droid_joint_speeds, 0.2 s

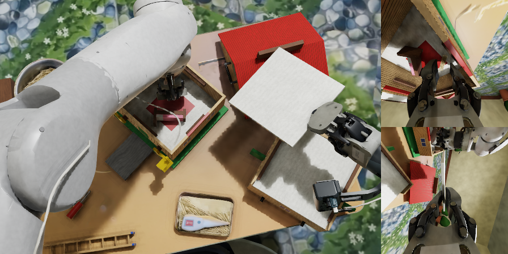R joints -54 11 5 -130 -120 21 3, 345 -229 196, 73 61 -30, 23 20 95, 5. L joints 0 -106 59 -44 161 36 39, 481 3 55, 1 1 -100, 100 7 1, 26. Camera 164 8 949, 25 -4 -97, -14 -99 0

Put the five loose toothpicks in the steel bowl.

[0.00, 0.00, 0.00, 0.00, 0.00, 0.00, 0.00, 1.00, 0.05, -0.01, 0.02, 0.04, 0.01, 0.00, -0.01, 0.80]
